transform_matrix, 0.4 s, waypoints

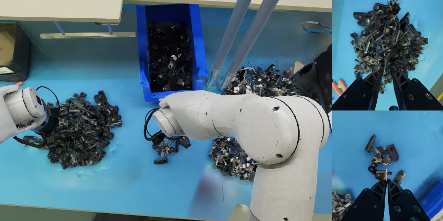R 344 -29 55, 0 -1 -100, 76 65 -1, 2. L 321 363 106, 1 0 -100, -91 -42 -1, 18. Camera 149 -11 974, 29 2 -96, 7 -100 0
right matrix: -0.645 0.764 -0.003 0.344 0.764 0.645 -0.010 -0.029 -0.006 -0.009 -1.000 0.055; gripper: 0.002
left matrix: 0.420 -0.907 0.007 0.321 -0.907 -0.420 0.005 0.363 -0.001 -0.009 -1.000 0.106; gripper: 0.018

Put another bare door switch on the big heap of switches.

right matrix: -0.390 0.921 0.000 0.329 0.921 0.390 -0.003 -0.071 -0.003 -0.001 -1.000 0.086; gripper: 0.000
left matrix: 0.421 -0.907 0.006 0.321 -0.907 -0.421 0.005 0.363 -0.002 -0.008 -1.000 0.106
